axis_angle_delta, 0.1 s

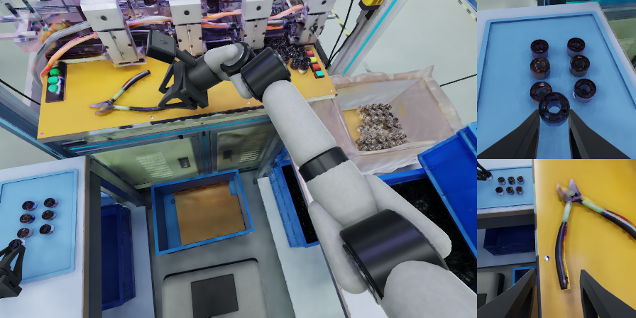R 587 32 260, 3 81 -58, 100 -5 -1, 38. L 346 430 50, 85 -6 -53, -7 -100 0, 24. Camera 268 -40 652, 37 -14 -92, -16 -98 9

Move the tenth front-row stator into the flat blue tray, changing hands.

right position: 0.1 0.3 -0.1; rotation: -0.11 -0.81 -0.58 0.8; gripper: 4.0
left position: -0.2 0.5 -0.7; rotation: 0.01 -0.02 1.00 2.0; gripper: 1.9
